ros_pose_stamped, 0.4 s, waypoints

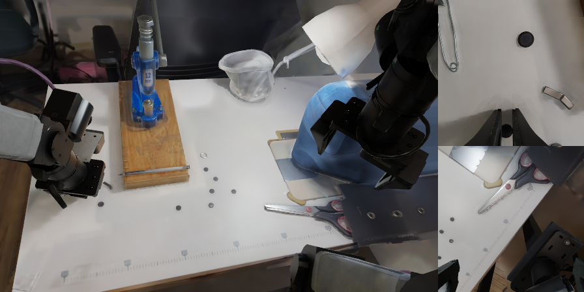R 136 -306 227, 8 -11 -99, -81 -58 1, 89. L 310 107 14, 32 -10 -94, -32 -95 -1, 8. Camera -78 7 563, 62 -27 -74, -25 -96 14
right_pose: {position: {x: 0.1364, y: -0.3063, z: 0.2275}, orientation: {x: 0.888, y: -0.454, z: 0.060, w: 0.034}}
right_gripper: {position: 0.0887}
left_pose: {position: {x: 0.3098, y: 0.1067, z: 0.0142}, orientation: {x: 0.972, y: -0.161, z: 0.168, w: 0.023}}
left_gripper: {position: 0.0080}

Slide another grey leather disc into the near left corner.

right_pose: {position: {x: 0.1364, y: -0.3062, z: 0.2274}, orientation: {x: 0.888, y: -0.454, z: 0.059, w: 0.034}}
right_gripper: {position: 0.0896}
left_pose: {position: {x: 0.2640, y: 0.1240, z: 0.0054}, orientation: {x: 0.976, y: -0.162, z: 0.146, w: 0.021}}
left_gripper: {position: 0.0083}
